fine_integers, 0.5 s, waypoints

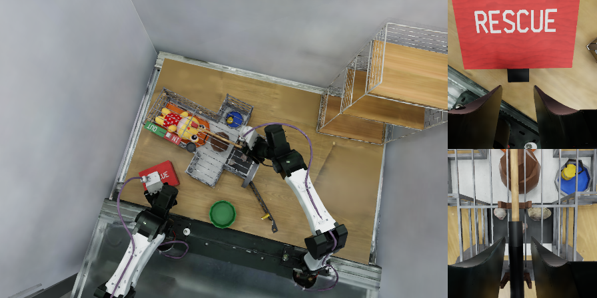R 376 39 155, 14 69 -71, 97 -23 -3, 34. L 124 330 72, 45 34 -83, 59 -81 -1, 42. Camera 172 93 1117, 19 4 -98, 23 -97 0
37613,3878,15550,-19864,-15489,-7964,3383,12428,32998,7222,-26976,-8657,-8156,4237

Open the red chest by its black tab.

37403,3637,15937,-19722,-15476,-8272,3442,13508,33596,5309,-27063,-8746,-8404,4356
